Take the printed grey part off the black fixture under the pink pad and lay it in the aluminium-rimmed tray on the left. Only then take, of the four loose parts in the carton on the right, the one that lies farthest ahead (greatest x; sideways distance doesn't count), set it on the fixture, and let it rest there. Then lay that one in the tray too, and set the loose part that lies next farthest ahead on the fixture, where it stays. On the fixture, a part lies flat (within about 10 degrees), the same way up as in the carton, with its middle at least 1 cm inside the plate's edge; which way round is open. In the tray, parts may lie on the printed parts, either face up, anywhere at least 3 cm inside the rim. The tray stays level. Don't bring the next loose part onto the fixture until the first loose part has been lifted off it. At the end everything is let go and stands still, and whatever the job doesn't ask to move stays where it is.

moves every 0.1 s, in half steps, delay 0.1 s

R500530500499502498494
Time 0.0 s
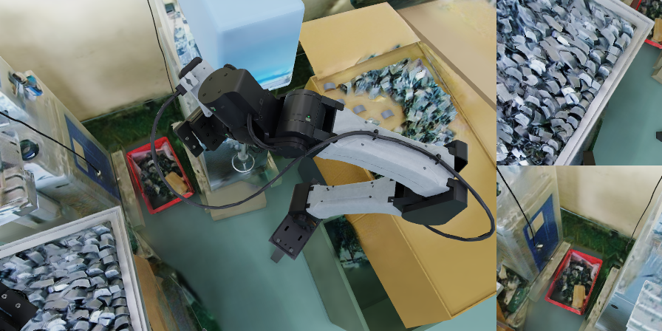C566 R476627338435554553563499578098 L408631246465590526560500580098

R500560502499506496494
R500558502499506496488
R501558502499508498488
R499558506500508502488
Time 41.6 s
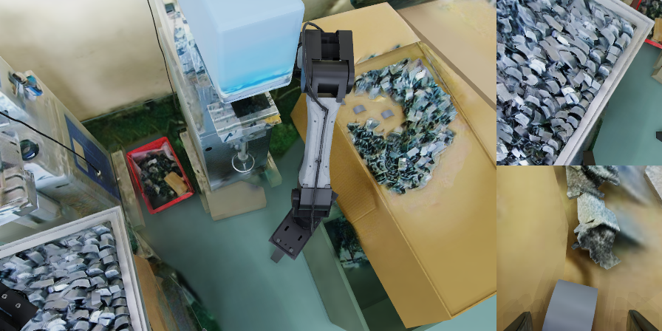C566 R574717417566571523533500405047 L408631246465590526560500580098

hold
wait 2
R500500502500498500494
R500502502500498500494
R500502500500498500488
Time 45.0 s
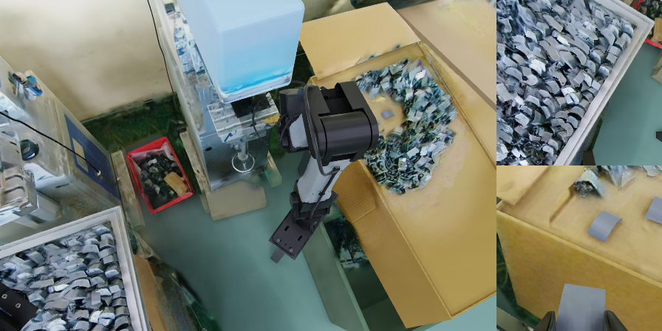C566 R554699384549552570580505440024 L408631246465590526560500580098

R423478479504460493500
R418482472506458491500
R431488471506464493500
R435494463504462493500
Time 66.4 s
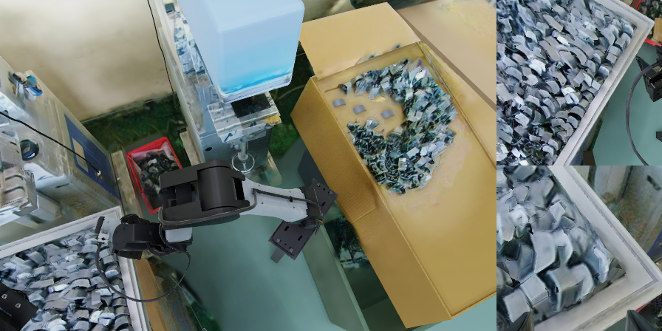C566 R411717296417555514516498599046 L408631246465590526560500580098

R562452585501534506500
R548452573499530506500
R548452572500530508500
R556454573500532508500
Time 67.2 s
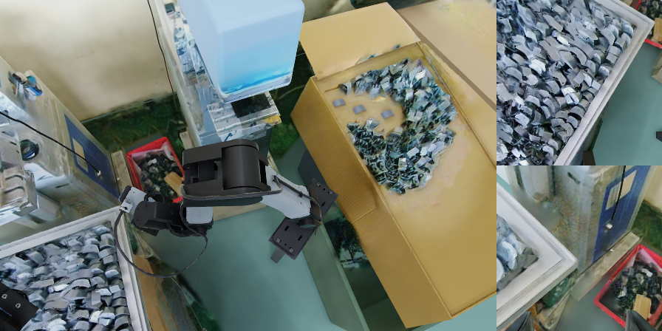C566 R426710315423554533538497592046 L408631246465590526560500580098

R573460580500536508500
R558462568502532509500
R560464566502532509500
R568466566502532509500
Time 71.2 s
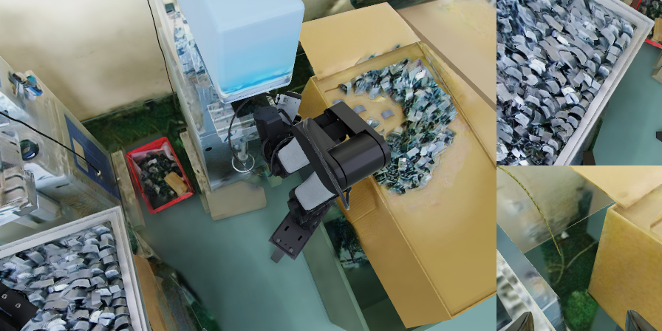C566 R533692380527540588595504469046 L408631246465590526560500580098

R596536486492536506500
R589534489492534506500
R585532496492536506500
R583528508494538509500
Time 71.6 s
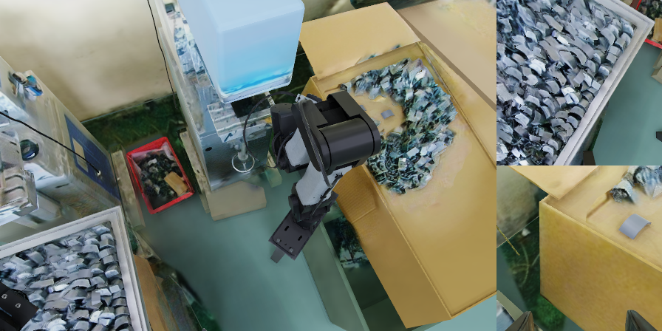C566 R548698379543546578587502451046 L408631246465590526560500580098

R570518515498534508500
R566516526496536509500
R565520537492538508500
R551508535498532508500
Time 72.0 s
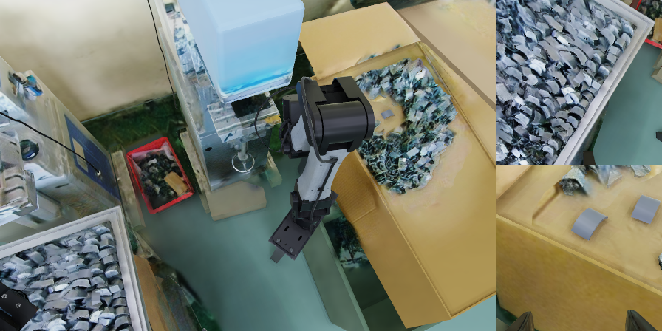C566 R559703383555552565577500436046 L408631246465590526560500580098

R544502540502528507500
R539504534499526504500
R537504534499526504500
R533500527501524502500
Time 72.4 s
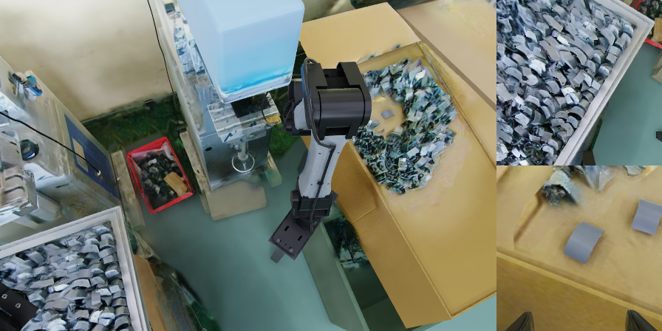C566 R565706391559557556569499428046 L408631246465590526560500580098

R533500516504520501500
R533502510504518499500
R530504505500516498500
R526502504501514496500
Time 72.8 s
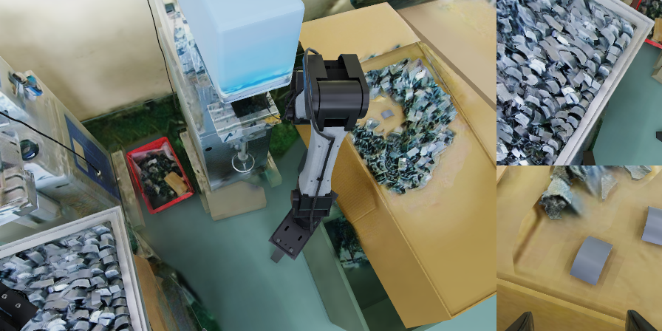C566 R567708395561559553565500424046 L408631246465590526560500580098

R526500504503512497500
R527500500501512496500
R526500502501512496500
R522496501503510497500
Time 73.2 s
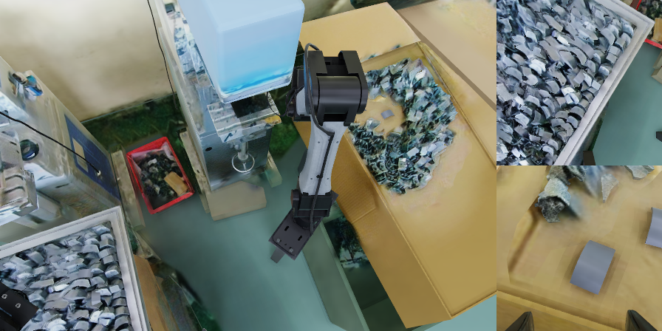C566 R569709397562559551563500423046 L408631246465590526560500580098

R519496497503510497500
R518494492501510496500
R516494492503510497500
R516492492503510497500
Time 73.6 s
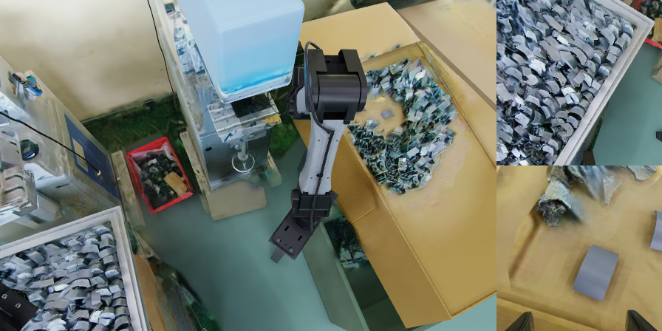C566 R569710398563559551563500422046 L408631246465590526560500580098

R517494490503510497500
R517494490503510497500
R517494490501510496500
R517492490503510497500
R517492490503510497500
R517494490503510497500
R517494490503510497500
R517494490501510496500
R517492490501510496500
R522496493503518497500
R528500496503526497500
R535504498503536497500
R539504499505544497500
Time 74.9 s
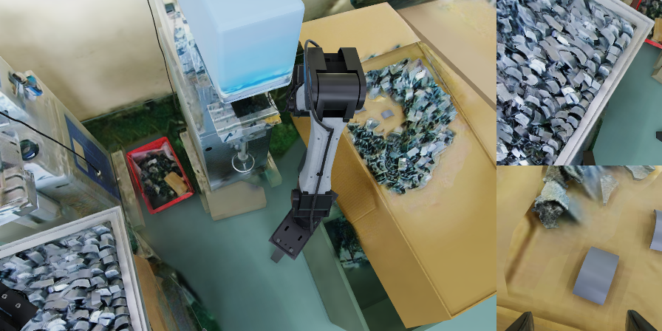C566 R570711399565560546559498420046 L408631246465590526560500580098

R541504500509546496500
R543502502512546495500
R542502498512542493500
R538502497510538492500
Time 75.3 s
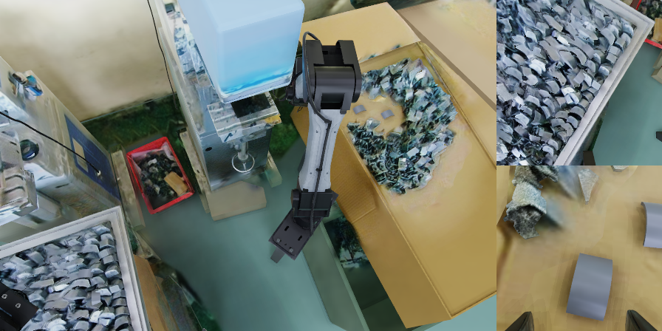C566 R574714401571561534545496411046 L408631246465590526560500580098

R531496493510530492500
R529496493510526492500
R529498491508524494500
R527500490504522493500
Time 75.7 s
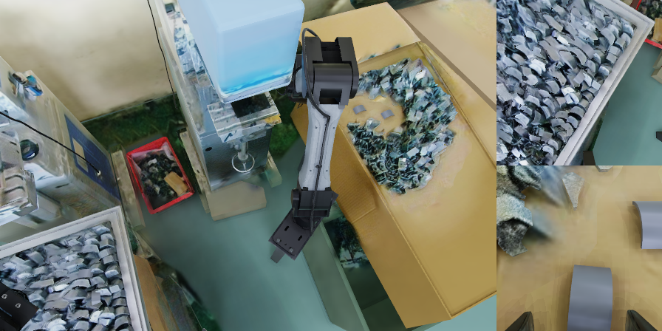C566 R576716402575560527535498406046 L408631246465590526560500580098

R525502490504518493500
R523502491504516493500
R523500489504514493500
R521496489504512493500
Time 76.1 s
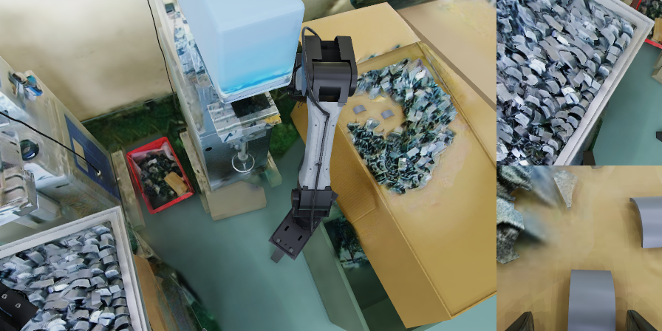C566 R577718403576560523530499405046 L408631246465590526560500580098

R518496484501510494500
R518496484499510494500
R518496486499508494500
R518496486499508494500
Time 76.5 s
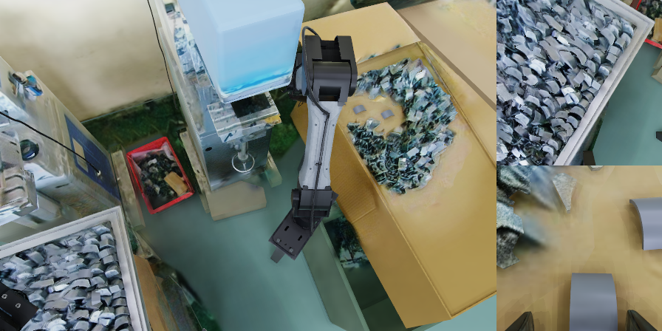C566 R578718403577560523529500404046 L408631246465590526560500580098

R518496486499508494500
R518496486499508494500
R518496486499508494500
R518496484499508494500
R516496485499508494500
R514496487499508494500
R511496488499506494500
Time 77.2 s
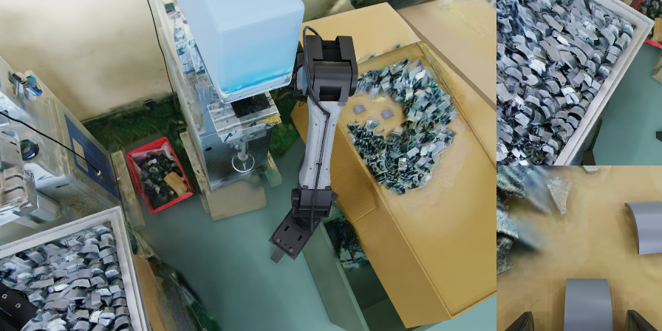C566 R579718402577559522528500404046 L408631246465590526560500580098

R511496490499506496500
R509496490499504496500
R509496490501504496500
R509496490501504496500
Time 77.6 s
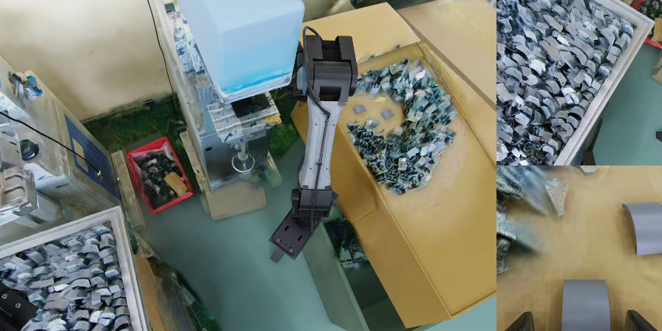C566 R579718402578559522527500404046 L408631246465590526560500580098

R509498490499504496500
R509498490499504496500
R509498490499504496500
R509496490501504496500
R509496490501504496500
R509496490499504496494
R509498488499504496494
R509496490499504496488
R509498490499504496488
R509498490499504496488
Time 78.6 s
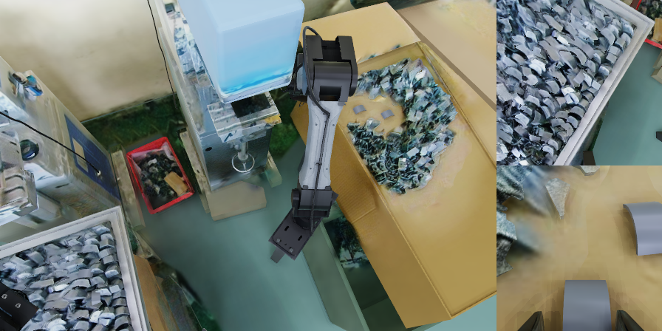C566 R579718402578559522527500404033 L408631246465590526560500580098

R509496490499504496488
R509496490499504496488
R509496490499504496488
R509496490499504496489
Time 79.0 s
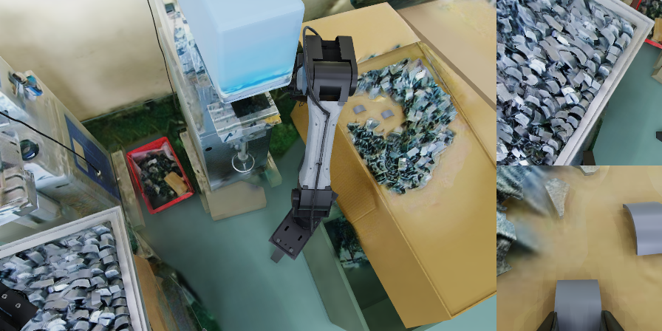C566 R579718402578559522527500404021 L408631246465590526560500580098

R509496490499504496494
R509498490501504496494
R507476489500504498494
R502456490500502498504
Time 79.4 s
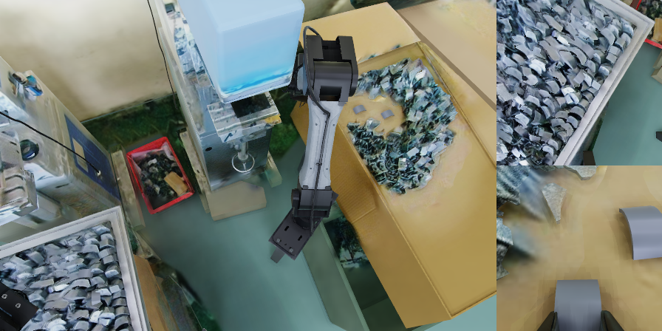C566 R579717402579558521526499404021 L408631246465590526560500580098

R490442473504488499500
R480426462511474498500
R469440443509460498500
R458466436500450498500
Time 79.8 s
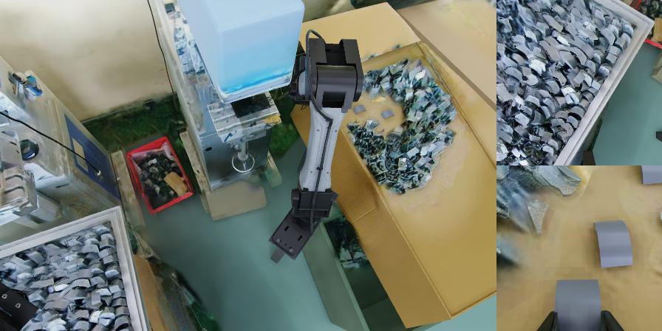C566 R579711396579556527530504405021 L408631246465590526560500580098

R441486438492442498500
R428490447490438498500
R417476469495436497500
R409468484497436495500
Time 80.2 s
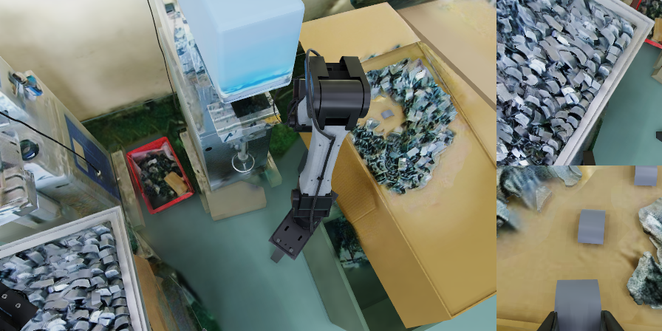C566 R572707386571553547552506415021 L408631246465590526560500580098

R406460498501440494500
R404456503504442493500
R425464504503454495500
R425466502503456495500
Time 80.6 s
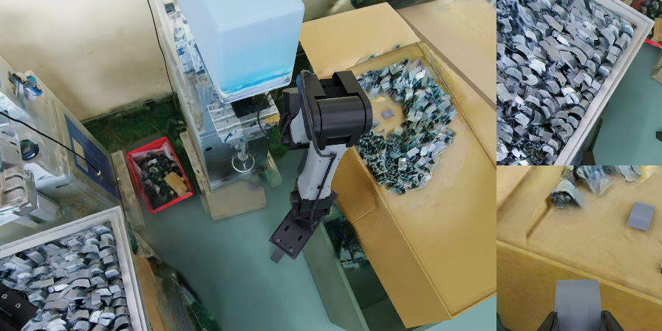C566 R559701385557550566574505433021 L408631246465590526560500580098

R418464500505454495500
R426468500507460496500
R421472493507458496500
R416478482507454496500
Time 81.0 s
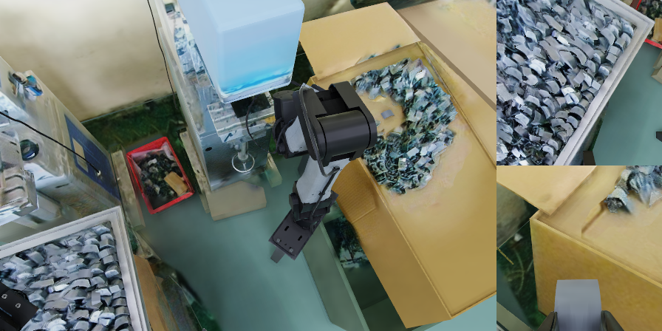C566 R549696386545546577585505448021 L408631246465590526560500580098

R430482483505460497500
R429486479505458495500
R418488474507452496500
R434494476505460497500
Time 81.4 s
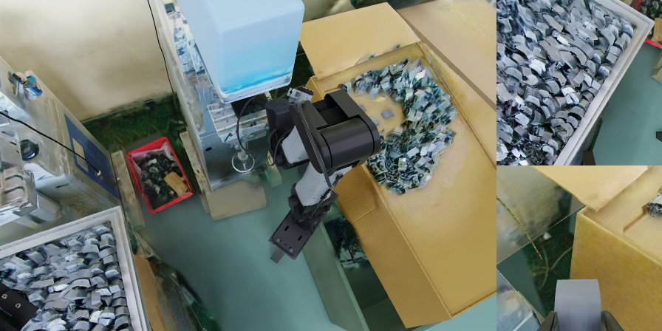C566 R538694383530541586593505465021 L408631246465590526560500580098

R433496479501456496500
R422494481501450496500
R406492487501442496500
R404492495499440498500
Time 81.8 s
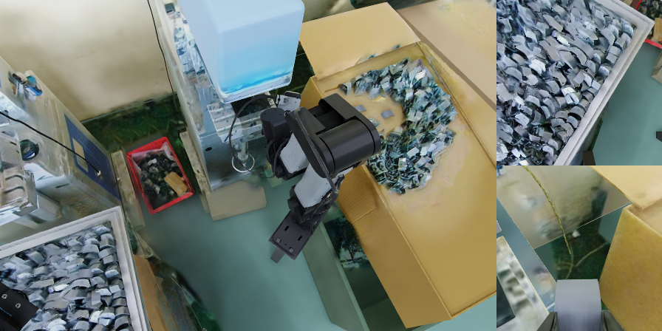C566 R529693381514540591599503484021 L408631246465590526560500580098

R410492505497442497500
R411488511497444497500
R427482513500456500500
R433476521503460503500
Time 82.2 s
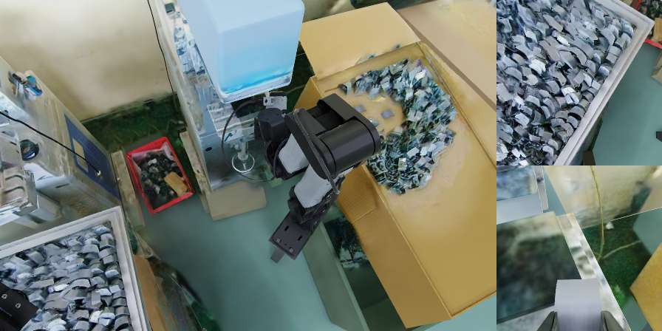C566 R519695381494545589600500506021 L408631246465590526560500580098

R439480522503464503500
R446482520503468503500
R454492518500472500500
R462498513500476500500
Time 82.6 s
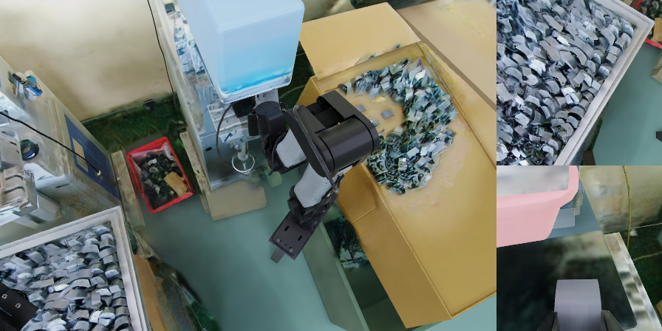C566 R512694384483544588598500519021 L408631246465590526560500580098

R464498514502478500500
R466498512501480502500
R470490511503484503500
R474490514505486503500
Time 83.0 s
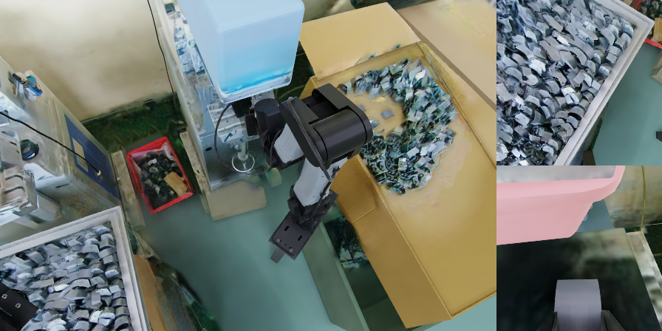C566 R510696385478547586597500525021 L408631246465590526560500580098

R476492515505488503500
R478498513503488503500
R479492509503488503500
R480490505503490503500
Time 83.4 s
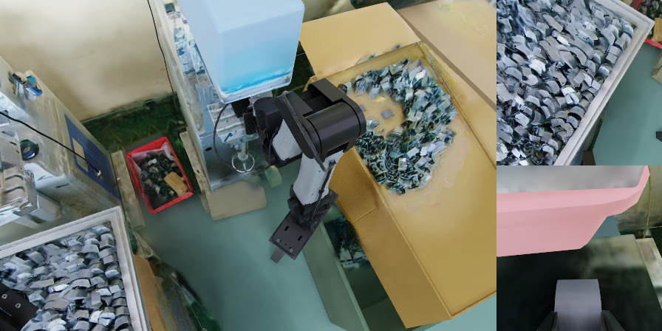C566 R508697387477546586596500526021 L408631246465590526560500580098

R483490502503490503500
R483490502503490503500
R483490502503490503500
R483490502503490503500
R483490502503490503500
R483490502503490503500
R483490502501490502500
R483490502501490502500
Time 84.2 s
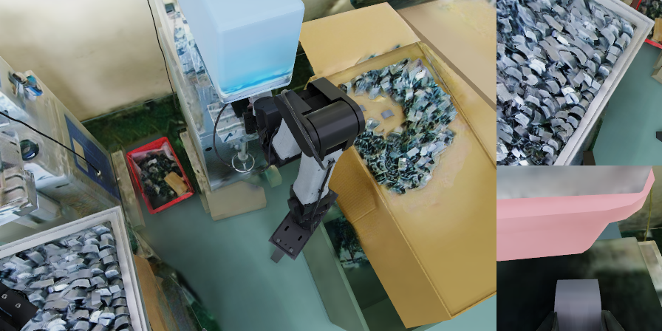C566 R508697387476546585596500527021 L408631246465590526560500580098

R485490503503492503500
R487490501503494503500
R489490502503494503500
R489492502501494502500
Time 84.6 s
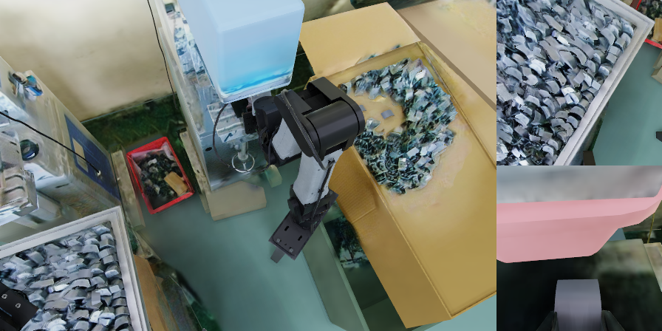C566 R507697387475546585596500528021 L408631246465590526560500580098

R489492502501494502500
R489490502503494503500
R491490502503494503500
R491492502
R491492502
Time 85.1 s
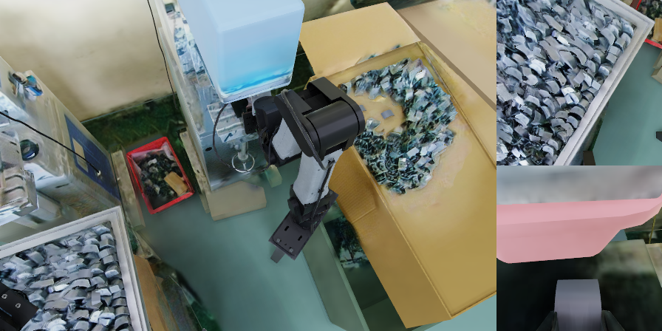C566 R507697388474546585596500529021 L408631246465590526560500580098

R492492500
R492492500
R492492500
R492492500502496500526
R492492500502496500526
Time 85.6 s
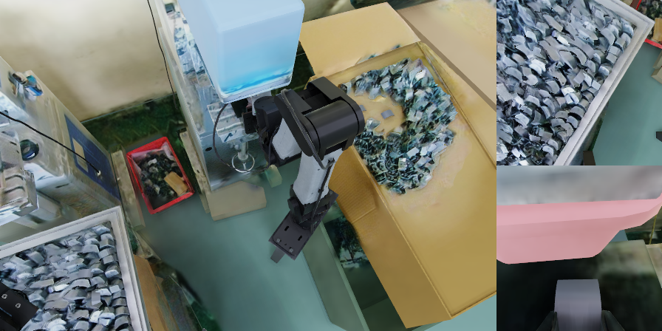C566 R507697388474546585596501529026 L408631246465590526560500580098

R492492500502496500514
R492492500
R492492500
R491490502
R496482485
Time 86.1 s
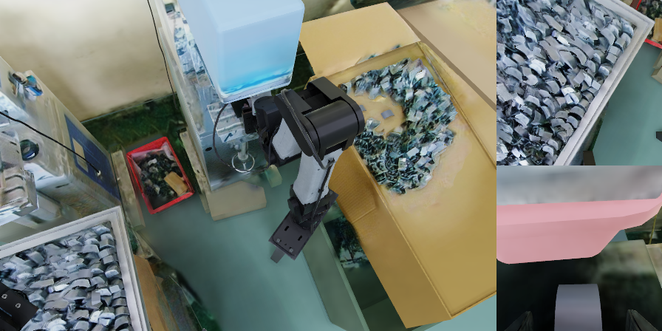C566 R507697387474546585596500529046 L408631246465590526560500580098

R501470471
R502470474505496503500
R503478464503496503540
R504492458500496500540
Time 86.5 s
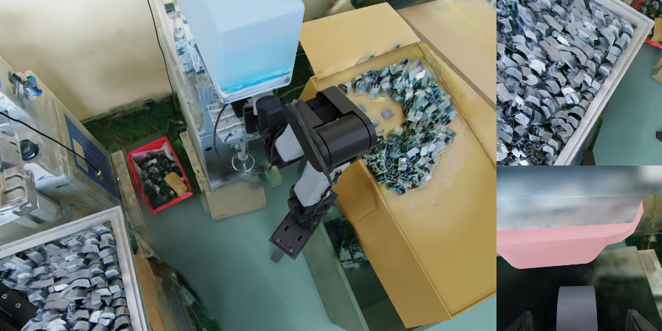C566 R508693386474545585596501529056 L408631246465590526560500580098

R505488456500496500531
R504488466502498500514
R506492468500498500507
R505498470
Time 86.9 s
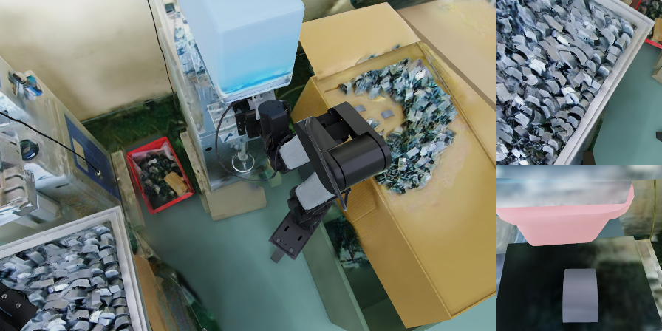C566 R509691381473545585595501530098 L408631246465590526560500580098

R505498470
R505496472
R505498470
R504500474
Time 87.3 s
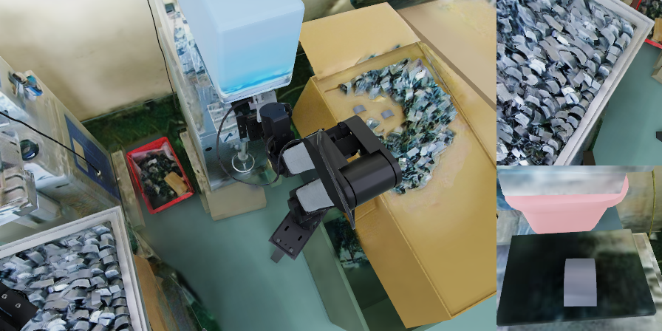C566 R510690378473545585595500531098 L408631246465590526560500580098

R503502480
R504506484
R502508484
R502508484
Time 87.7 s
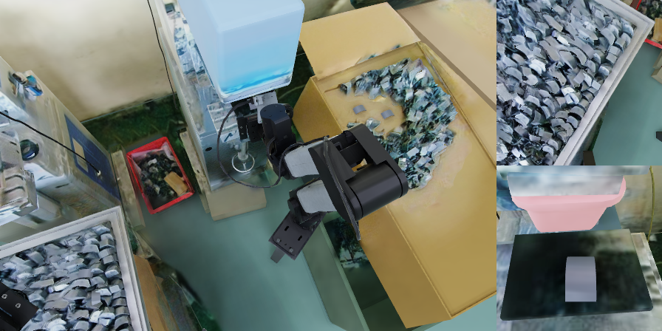C566 R510689377472545585595500531098 L408631246465590526560500580098

R502508484
R504508484
R501508486
R501508486
R501508486
R501508486
R501508486
R501508486
R502506490
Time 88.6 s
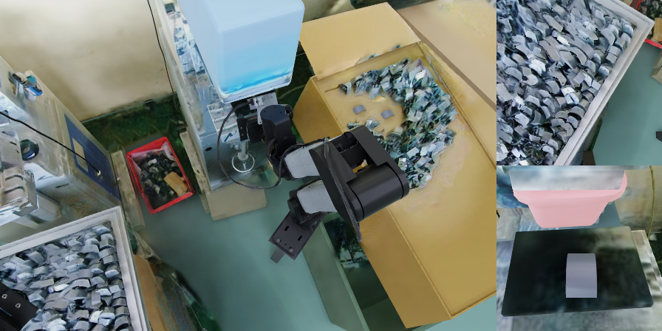C566 R510690377472545585595500531098 L408631246465590526560500580098

R501504494
R501502496
hold
hold
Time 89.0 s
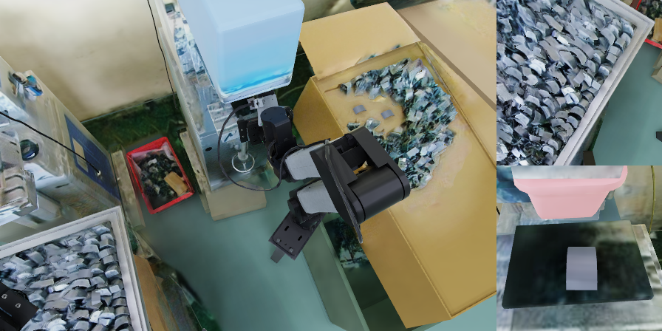C566 R510690376472545585595500531098 L408631246465590526560500580098

hold
hold
hold
hold
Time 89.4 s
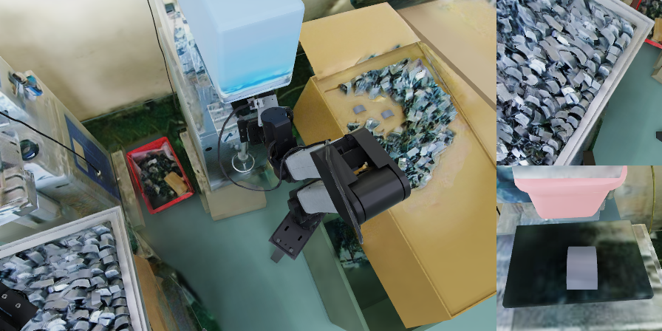C566 R510690376472545585595500531098 L408631246465590526560500580098

hold
hold
hold
hold
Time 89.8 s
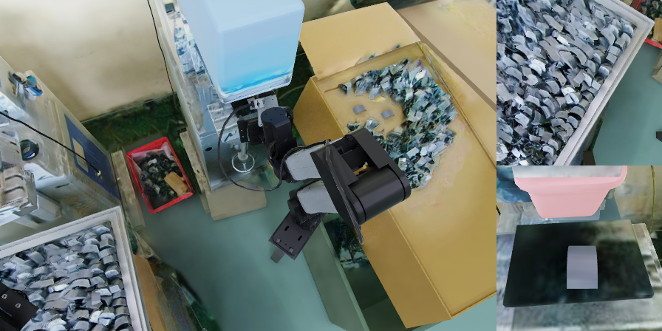C566 R510690376472545585595500531098 L408631246465590526560500580098

hold
hold
hold
